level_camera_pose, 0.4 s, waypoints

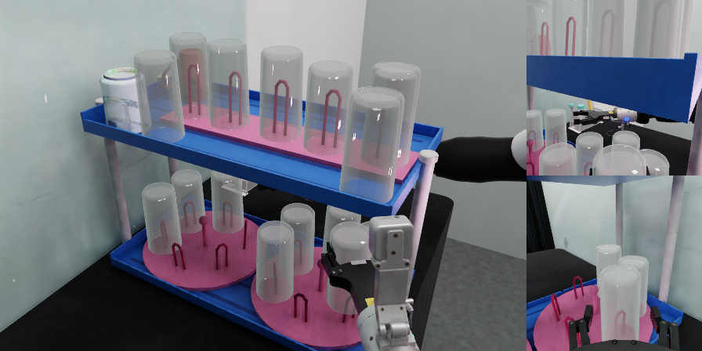R -17 493 875, -94 -1 -33, -33 0 94, 71. L 132 439 563, -8 -1 100, 100 -5 8, 55. Camera 631, 0 49 87, 100 0 0
R496623469406499467467500594071 L533610391492499600600495508055

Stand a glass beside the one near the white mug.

R496623469406499466466500594071 L504589374489499599599498511043
